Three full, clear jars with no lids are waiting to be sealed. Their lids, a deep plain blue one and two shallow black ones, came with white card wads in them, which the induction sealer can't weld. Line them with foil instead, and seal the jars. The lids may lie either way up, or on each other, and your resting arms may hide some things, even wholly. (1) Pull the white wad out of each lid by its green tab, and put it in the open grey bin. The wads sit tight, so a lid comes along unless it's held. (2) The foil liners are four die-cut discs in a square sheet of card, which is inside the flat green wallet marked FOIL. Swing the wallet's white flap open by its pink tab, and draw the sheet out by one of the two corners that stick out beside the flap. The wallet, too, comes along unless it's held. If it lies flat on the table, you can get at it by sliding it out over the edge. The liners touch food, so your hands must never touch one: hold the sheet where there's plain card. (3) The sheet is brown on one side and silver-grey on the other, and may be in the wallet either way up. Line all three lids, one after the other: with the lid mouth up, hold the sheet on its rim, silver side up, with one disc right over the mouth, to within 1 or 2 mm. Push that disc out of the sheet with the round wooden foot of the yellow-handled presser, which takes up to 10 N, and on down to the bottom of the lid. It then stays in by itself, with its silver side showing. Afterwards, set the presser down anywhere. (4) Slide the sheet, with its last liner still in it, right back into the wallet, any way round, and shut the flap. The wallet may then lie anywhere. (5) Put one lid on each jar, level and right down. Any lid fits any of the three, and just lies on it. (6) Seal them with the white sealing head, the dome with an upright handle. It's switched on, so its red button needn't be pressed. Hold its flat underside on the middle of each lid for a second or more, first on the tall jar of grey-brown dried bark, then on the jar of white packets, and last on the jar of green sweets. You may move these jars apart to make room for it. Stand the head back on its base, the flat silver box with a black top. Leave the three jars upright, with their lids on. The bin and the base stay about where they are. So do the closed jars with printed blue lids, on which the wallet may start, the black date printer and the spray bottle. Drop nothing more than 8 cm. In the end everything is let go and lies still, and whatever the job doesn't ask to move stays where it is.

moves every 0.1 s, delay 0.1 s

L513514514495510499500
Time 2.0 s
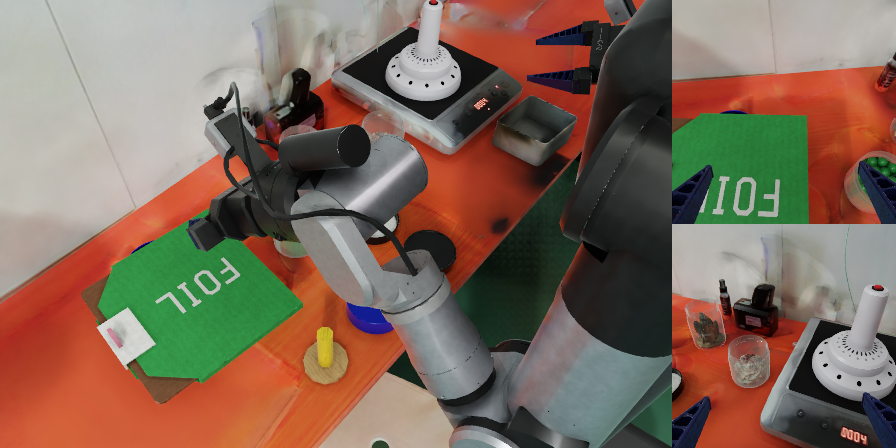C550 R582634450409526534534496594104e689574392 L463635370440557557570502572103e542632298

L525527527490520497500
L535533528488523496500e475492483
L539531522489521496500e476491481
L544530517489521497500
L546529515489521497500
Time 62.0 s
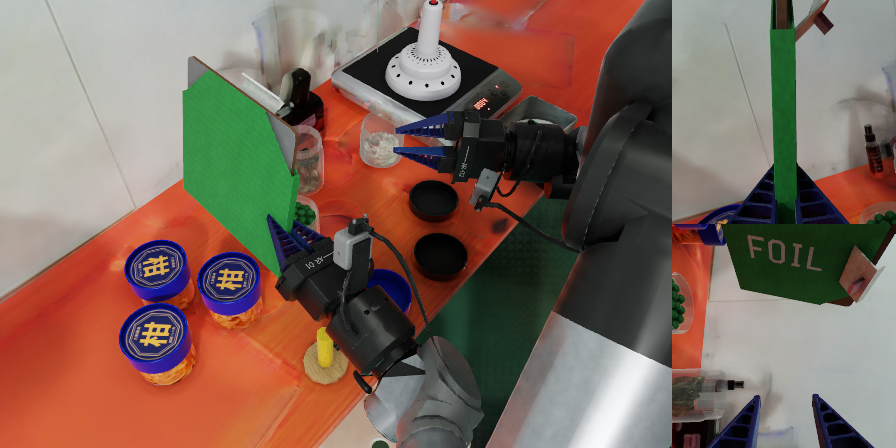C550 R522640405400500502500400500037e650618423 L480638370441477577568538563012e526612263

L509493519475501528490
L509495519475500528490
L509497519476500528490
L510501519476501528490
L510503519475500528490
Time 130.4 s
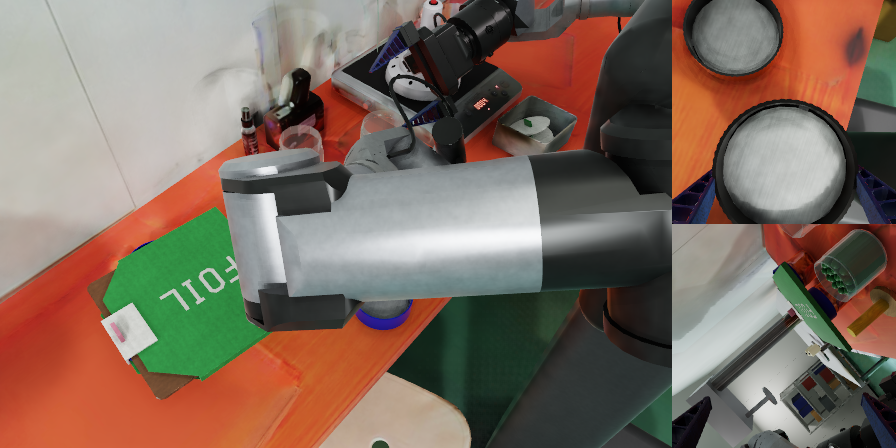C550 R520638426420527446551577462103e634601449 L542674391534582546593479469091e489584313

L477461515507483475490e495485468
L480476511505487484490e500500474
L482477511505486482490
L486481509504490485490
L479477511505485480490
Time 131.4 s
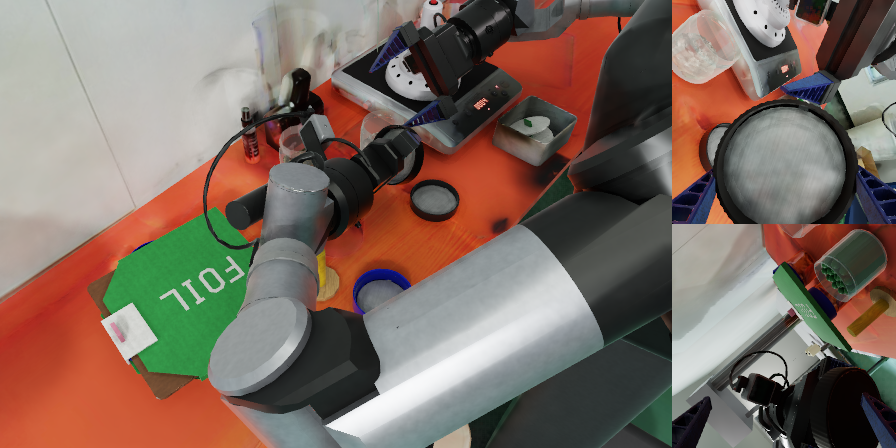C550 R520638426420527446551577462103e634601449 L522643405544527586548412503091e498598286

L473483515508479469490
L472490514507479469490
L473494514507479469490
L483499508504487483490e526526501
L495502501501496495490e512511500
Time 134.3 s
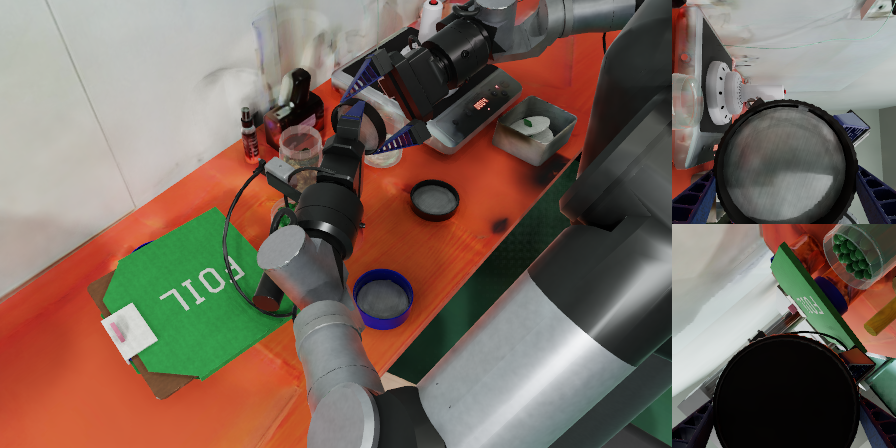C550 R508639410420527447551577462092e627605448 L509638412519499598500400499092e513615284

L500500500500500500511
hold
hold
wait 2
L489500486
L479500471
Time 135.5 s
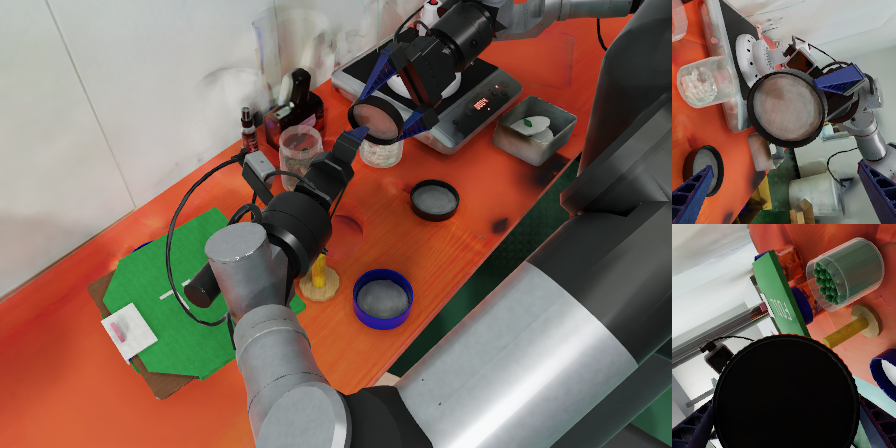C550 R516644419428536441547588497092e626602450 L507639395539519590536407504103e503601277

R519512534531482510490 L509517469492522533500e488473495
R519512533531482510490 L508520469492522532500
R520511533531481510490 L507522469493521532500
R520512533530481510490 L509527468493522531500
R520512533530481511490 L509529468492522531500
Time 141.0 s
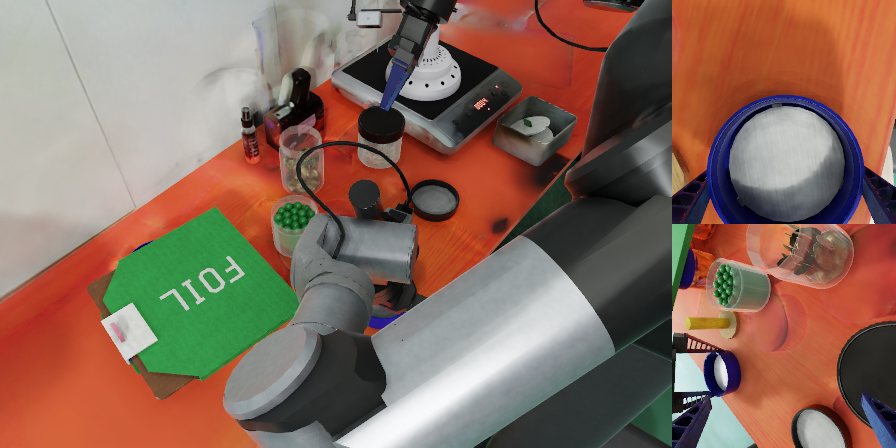C550 R520654440454570445519568571103e608596453 L519690366519591538590500456096e498597283

R501486486471523493500
R500485486471523493500
R500484485472523493500e527523487
R500484484472522494500e531525483
R500483484471522495500
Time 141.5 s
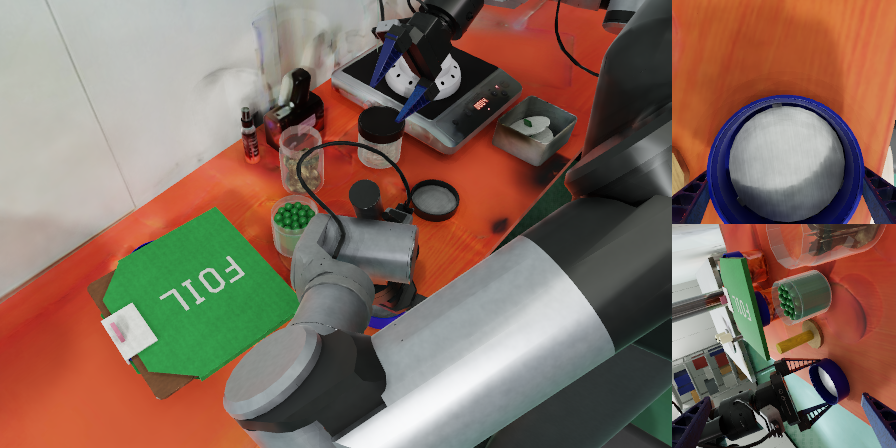C550 R520645432436545438548587513103e618604449 L519690366519591538590500456096e498597283

R500483485471523494500
R501484484472523493500
R502490489484512496500
R502497495496502500500
hold
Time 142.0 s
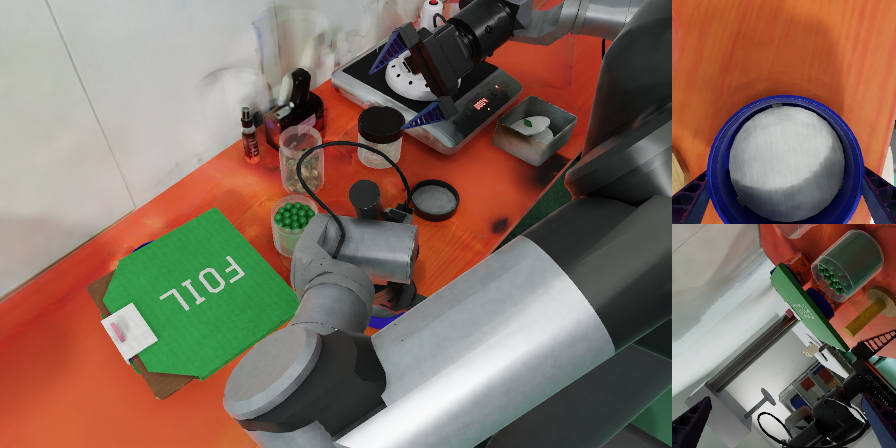C550 R520639426421528446552577463103e633612441 L519690366519591538590500456096e498597283

hold
hold
hold
L505481502501497494490
L508461503503494489490
L508457512506487481490
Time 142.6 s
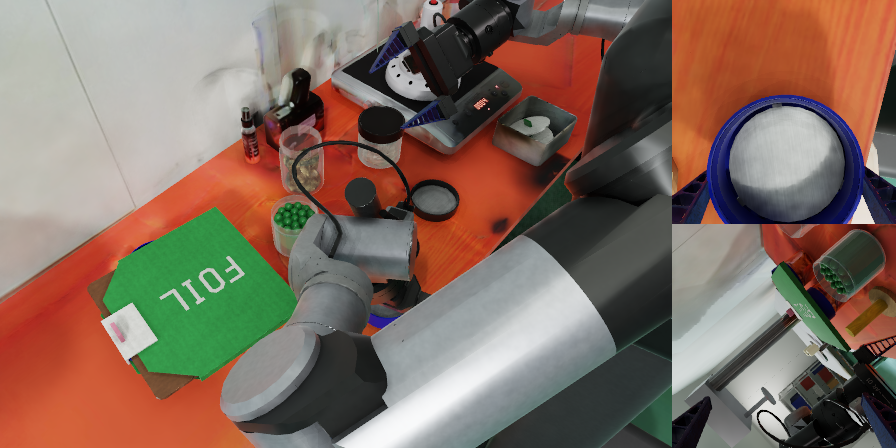C550 R520639426420528446552577463103e633612441 L521686366523589538591494459096e498596281

L513464515508481473490
L507470519508479471490
L501471521507479471490
L496470526507478470490
L494471528507478470490e517525493
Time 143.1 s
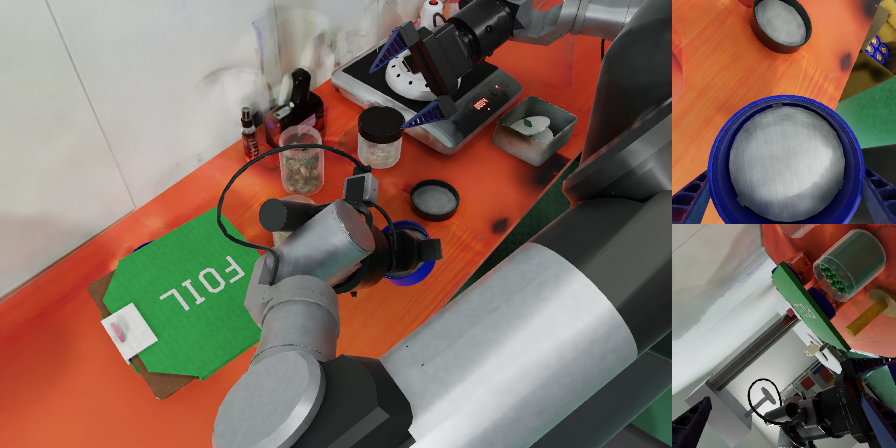C550 R520639426420528446552577463103e633612441 L527666377547561563584447488096e500594275

L491471530508479470490e520530496
L489470531508479469490
L485471533507479470490
L483470535507479470490
L479470538508479470490
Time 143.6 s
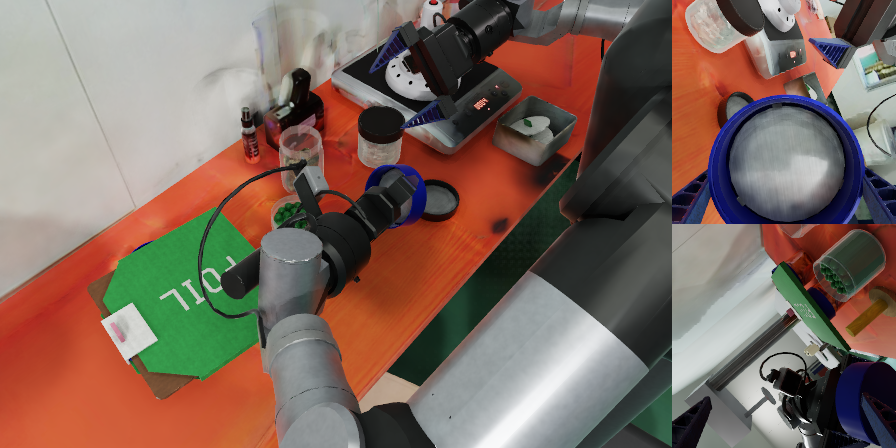C550 R520639426420528446552577463103e633612441 L522652391545528585549413503096e508606275

L475471540508479471490
L472473541507481472490
L470474541506483474490
L481485524504490486490
L493493507502497497490e507507505
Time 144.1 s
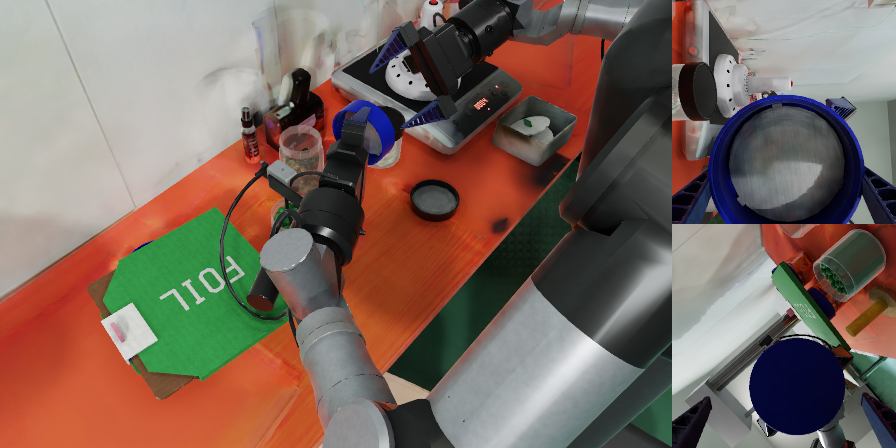C550 R520639426420528446552577463103e633612441 L510639411521501598502400500096e516617283

L497499500
L498498501
hold
L499498500
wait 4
R493500490
R486500480
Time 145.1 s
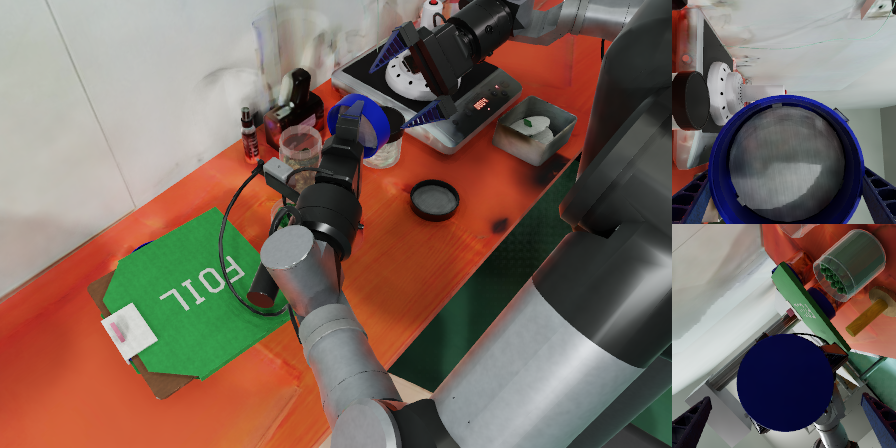C550 R519639426420528446552577463103e632612441 L509638412519499598500400499096e517619285

R483500474
R483500475
R482500475
R482499474
R488499481
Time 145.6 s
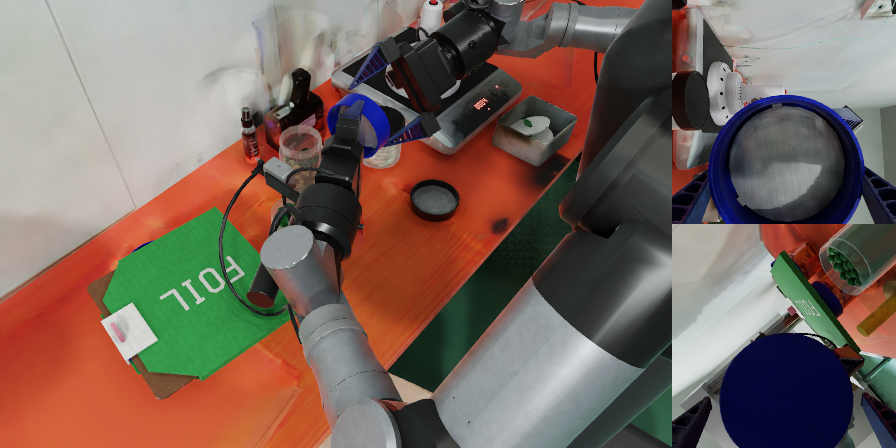C550 R511639414420528446552577463103e629614439 L509638412520499598500400499096e517619285

R493499488
R497500495500500500475
R499500497500500500475
R500500500500500500483
R500500500500500500483
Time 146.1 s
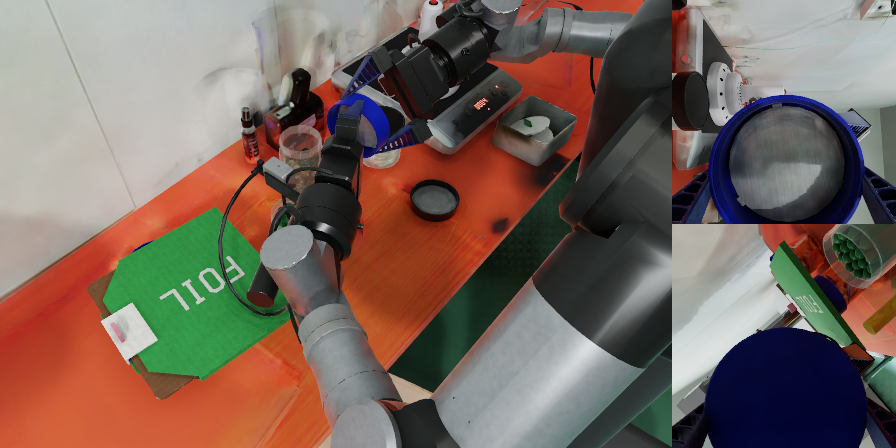C550 R508639410420528446552577463096e627615439 L509638412519499598500400499096e517619285

R500500500500500500483
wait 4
L501500500500500500514
L501500500500500500508
L500500500500500500507
hold
hold
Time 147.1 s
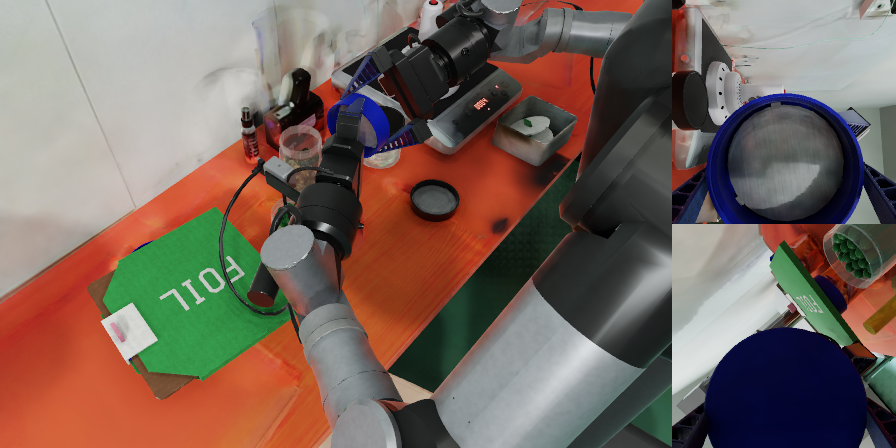C550 R508639410420528446552577463096e626615439 L509638412520499598501400499103e517618284

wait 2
L490500486
L479500472
R503503510510494503490 L467505463494503512500
R506506521520488507490 L464508463489508524500
R501506527527485509490 L460505464488510529500
R498508524529483509490 L462506464488510529500
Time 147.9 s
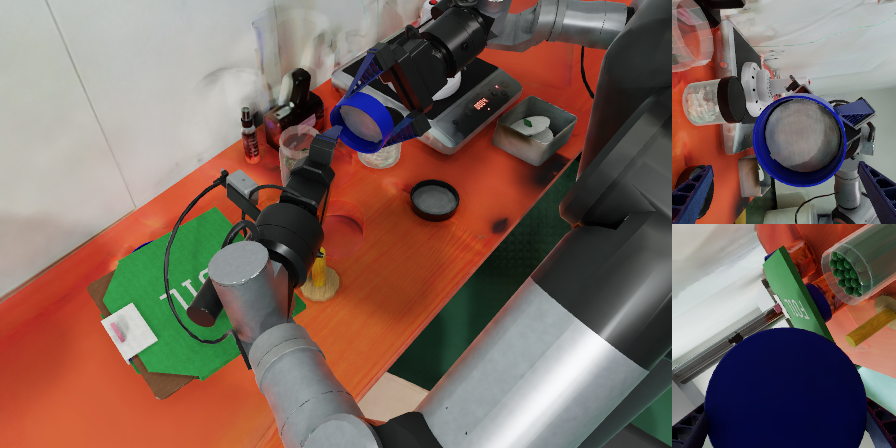C550 R509640415425533443549586485096e623612442 L497640396526514595522403508103e510609277

R497507521531481510490 L462507464488510529500e481469492
R497509521531481510490 L463506464488511529500e485472494
R497508521530482510490 L462505464488511529500
R497509521530482510490 L461505464488510529500
R498509521531481510490 L462505464488510528500
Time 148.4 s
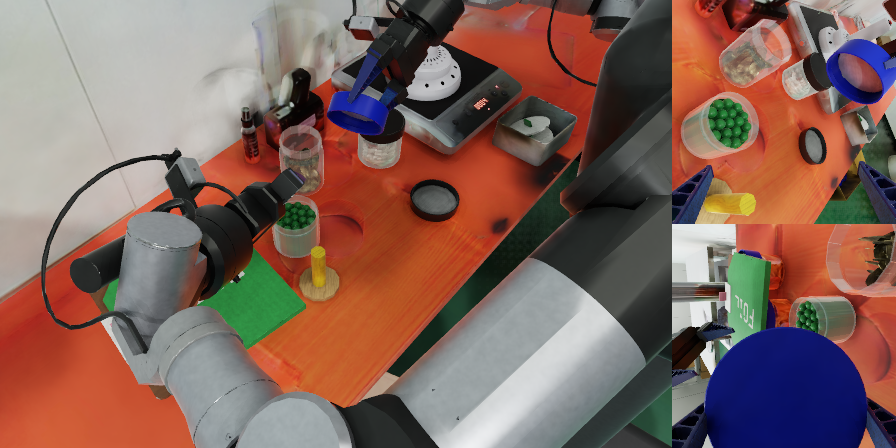C550 R508645425437552443526584548096e612604449 L478645377527550583570431519103e500593273

R498508521531481510490 L463506463488511528500
R498508521531482510490 L463506463488511529500
R498508519531481510490 L464506463487510528500
R497507519531481510490 L465506464488510528500e502485489
R497507519531481511490 L464506465488511528500e505488488
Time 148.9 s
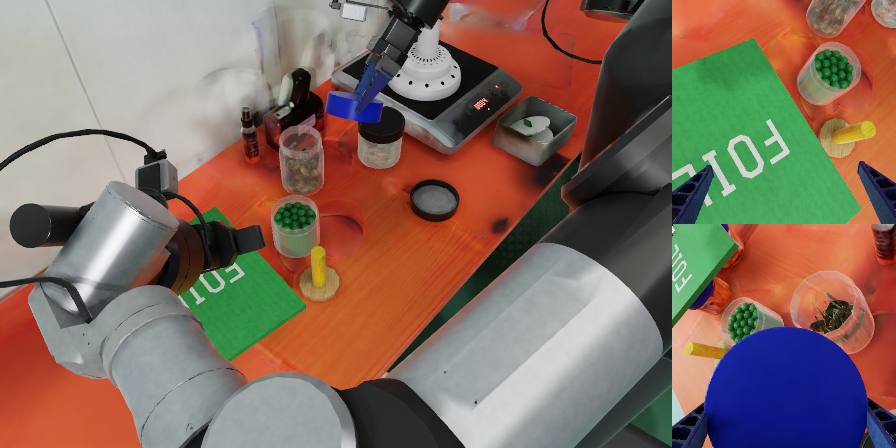C550 R507650436443570457488544589096e608598452 L459649357507576564597480513103e498580269

R497507519530481511490e505501501 L480503480493506516500
R498508519530481510490e507502500 L494499495498502505500
R499505510517489506490
R501502501505497501490
hold
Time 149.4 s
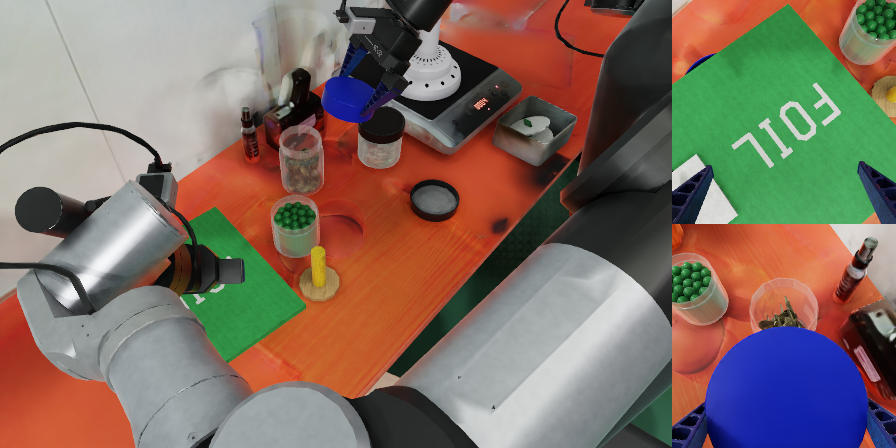C550 R505652444441576474459500591096e609597453 L452650350497582557600500506103e499577266

hold
hold
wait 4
R482505493
R464510485
R454512478
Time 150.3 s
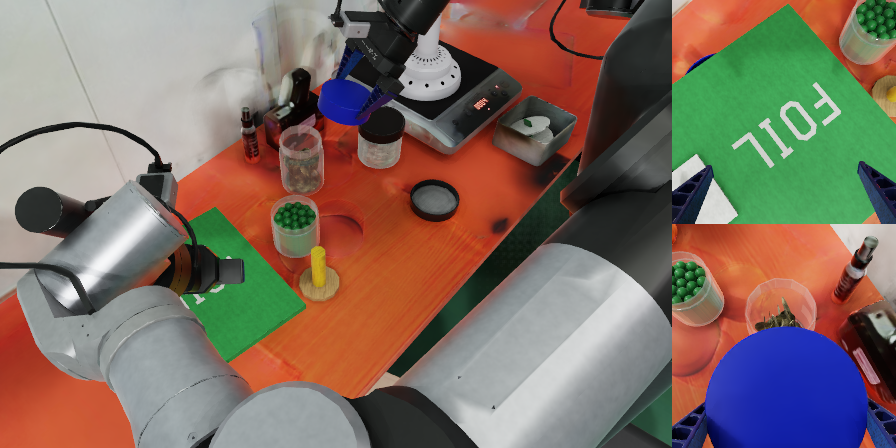C550 R499655441441577474459499591096e604598451 L452650350497582557600500506103e499577266

R455512481
R471513488
R487513495
R495510499
R493504496
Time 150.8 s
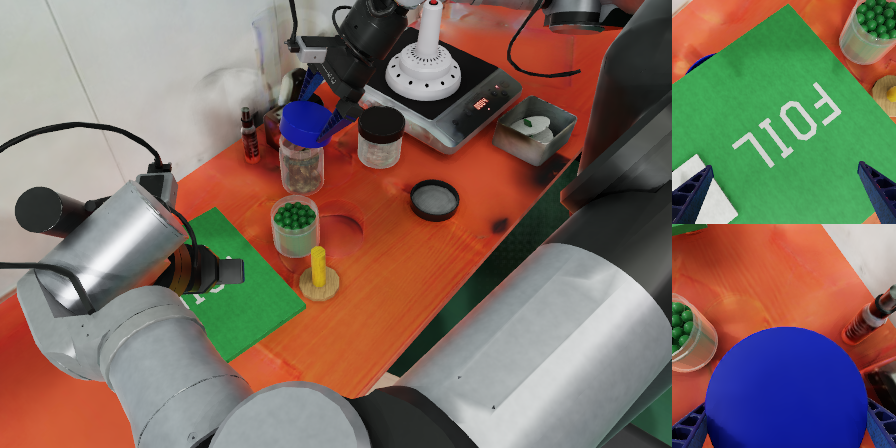C550 R487661436441577474460500592096e590599444 L452650350497582557600500506103e499577266

R491500496
R492500497
R495504498503500494490
R497507499506500487490
R497505498507500484490
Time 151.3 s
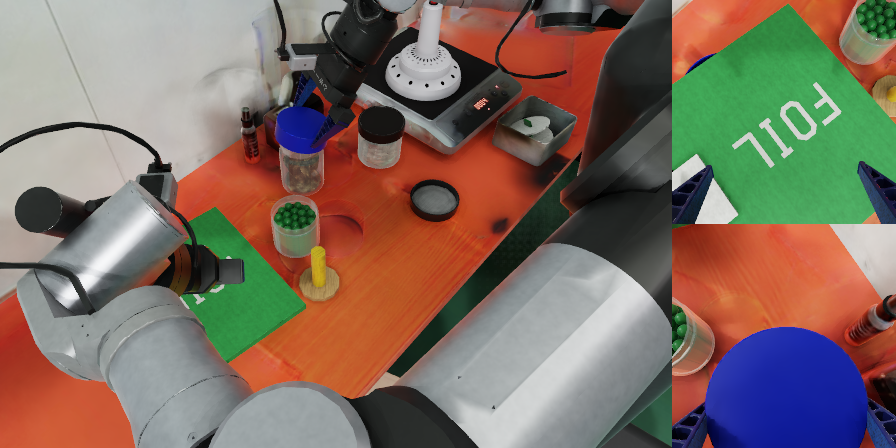C550 R484663435446581477460500592096e585598442 L452650350497582557600500506103e499577266

R498506499507500484490
R499509500504500490490
R499511501501500497490
R501509502
R500504499
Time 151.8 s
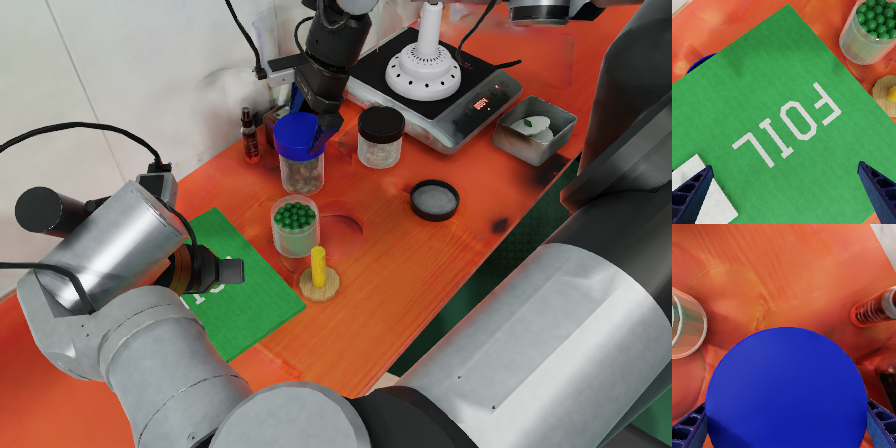C550 R484667435461590483460500592096e572591435 L452650350497582557600500506103e499577266

R499501498
hold
hold
hold
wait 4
R500500500500500500514
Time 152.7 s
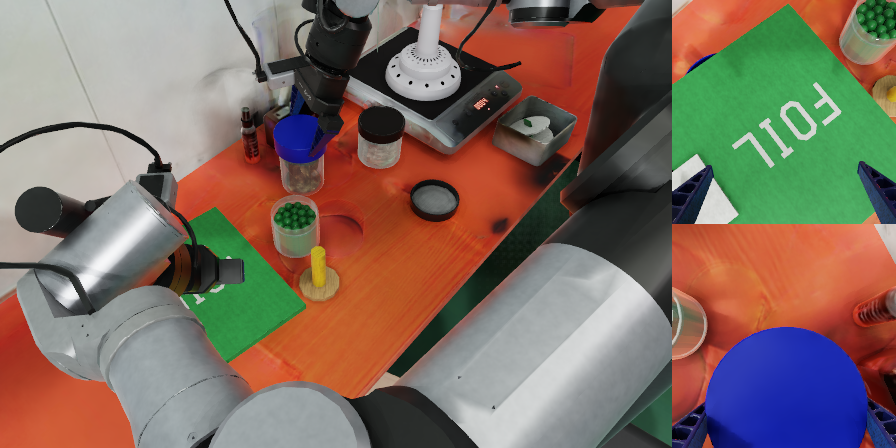C550 R484667435461590483460500592096e572591434 L452650350497582557600500506103e499577266

R500500500500500500509
R500500500500500500507
hold
hold
hold
